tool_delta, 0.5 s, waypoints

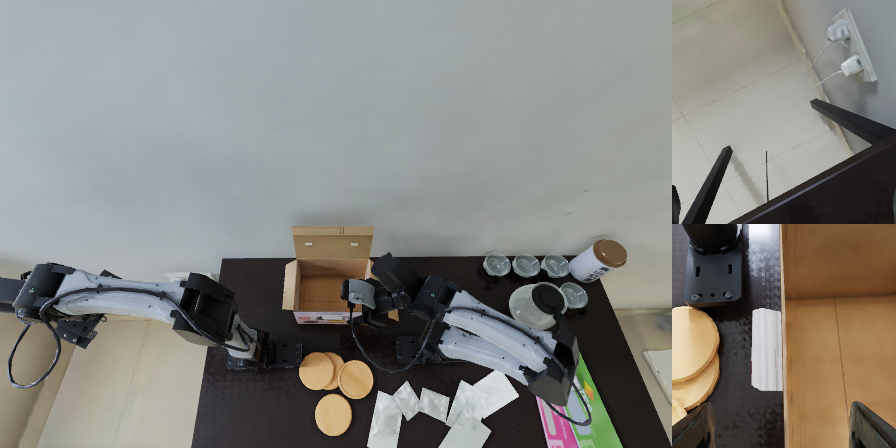R 45 840 243, -70 71 0, 2 2 100, 63. L -503 747 212, -21 96 20, 43 -10 90, 98. Camera 1001, 1 86 50, 100 -1 0

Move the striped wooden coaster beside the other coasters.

R510436479497468502535 L500500500500500500501
